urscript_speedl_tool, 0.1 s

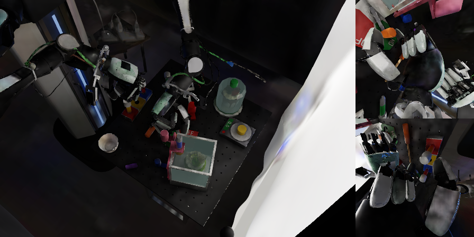R -176 784 532, 2 96 27, -100 0 8, 48, tips 41 109 69, 45 35 76, 24 75 5, 38 75 -8, 53 71 -22. L -1 859 424, 25 86 -44, -87 0 -50, 34, tips 21 -102 76, 22 -42 77, 16 -73 12, 32 -74 0, 49 -73 -10. Camera 902, 0 87 50, 100 0 0

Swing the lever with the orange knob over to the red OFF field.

speedl(in_tool([0.000, 0.000, 0.000, 0.00, 0.00, 0.00]), a=5) # right
rq_move(126) # right
set_thumb([0.000, 0.000, 0.000]) # right
set_index([0.000, 0.000, 0.000]) # right
set_middle([0.000, 0.000, 0.000]) # right
set_ring([0.000, 0.000, 0.000]) # right
set_little([0.000, 0.000, 0.000]) # right
speedl(in_tool([0.002, -0.034, -0.006, 0.00, 0.00, 0.00]), a=5) # left
rq_move(169) # left
set_thumb([0.000, 0.000, 0.000]) # left
set_index([0.000, 0.000, 0.000]) # left
set_middle([0.000, 0.000, 0.000]) # left
set_ring([0.000, 0.000, 0.000]) # left
set_little([0.000, 0.000, 0.000]) # left
